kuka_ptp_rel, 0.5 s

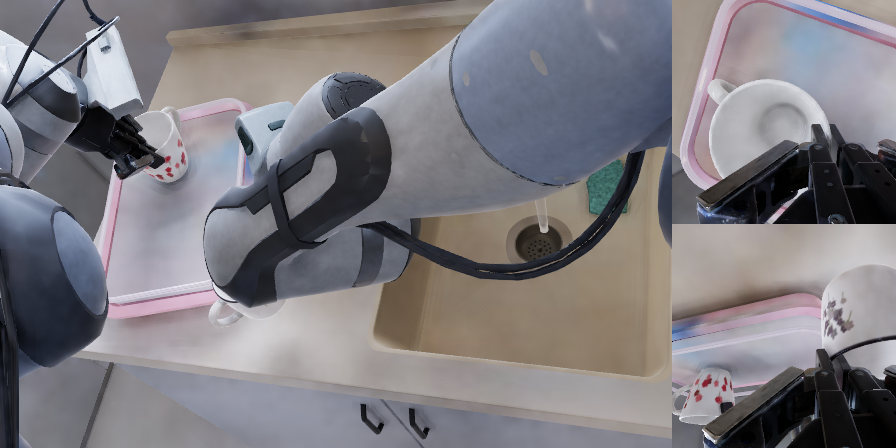R joints 22 31 29 -113 38 177 -59, 503 246 143, 24 59 -77, -91 41 3, 7. L joints -3 34 15 -94 -28 132 -74, 712 386 124, 17 -19 -97, -97 -20 -13, 8. Camera 7 -13 856, 55 17 -81, -16 -94 -31

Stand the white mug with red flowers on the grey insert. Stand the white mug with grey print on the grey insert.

R: PTP_REL {A1 0.00, A2 0.00, A3 0.00, A4 -0.06, A5 0.00, A6 0.04, A7 0.00}
R: GRIP(0.0)
L: PTP_REL {A1 -0.11, A2 0.58, A3 0.06, A4 -0.17, A5 -0.45, A6 0.69, A7 0.48}
L: GRIP(42.4)
